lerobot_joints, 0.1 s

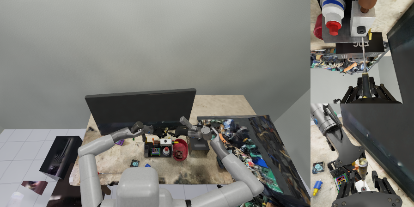R joints 110 73 -111 -97 77 14 45, 480 -172 276, 37 83 -42, 92 -40 1, 35. L joints -95 24 95 -81 100 -31 24, 492 -136 215, 17 -79 -59, 98 20 2, 15. Camera -82 -40 1149, 70 -2 -72, -2 -100 1
{"right_j1.pos": 109.9, "right_j2.pos": 72.7, "right_j3.pos": -111.4, "right_j4.pos": -96.9, "right_j5.pos": 77.3, "right_j6.pos": 14.5, "right_j7.pos": 45.3, "right_grip.pos": 48, "left_j1.pos": -95.1, "left_j2.pos": 23.8, "left_j3.pos": 95.3, "left_j4.pos": -80.8, "left_j5.pos": 99.8, "left_j6.pos": -31.0, "left_j7.pos": 24.1, "left_grip.pos": 21}

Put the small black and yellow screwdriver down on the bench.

{"right_j1.pos": 109.4, "right_j2.pos": 72.8, "right_j3.pos": -111.2, "right_j4.pos": -96.8, "right_j5.pos": 78.1, "right_j6.pos": 13.8, "right_j7.pos": 44.8, "right_grip.pos": 47, "left_j1.pos": -95.1, "left_j2.pos": 23.8, "left_j3.pos": 95.3, "left_j4.pos": -80.8, "left_j5.pos": 99.8, "left_j6.pos": -31.0, "left_j7.pos": 24.1, "left_grip.pos": 0}
